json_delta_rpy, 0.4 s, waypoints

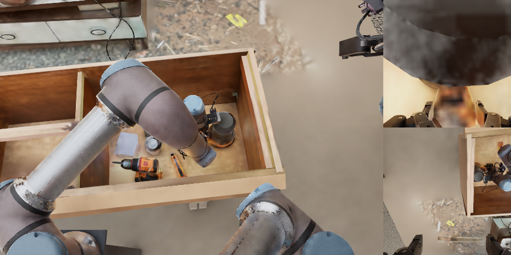R 378 -367 829, 49 -1 -87, -1 100 -1, 88. L 512 -64 45, -2 -13 -99, -98 -18 4, 62. Camera 10 -33 1312, 40 2 -92, 0 -100 -2

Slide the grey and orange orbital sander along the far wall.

{"left": {"position": {"x": 35.8, "y": -5.7, "z": 0.9}, "rotation": {"roll": 0.0, "pitch": 0.0, "yaw": -5.0}, "grip": 0.26}}
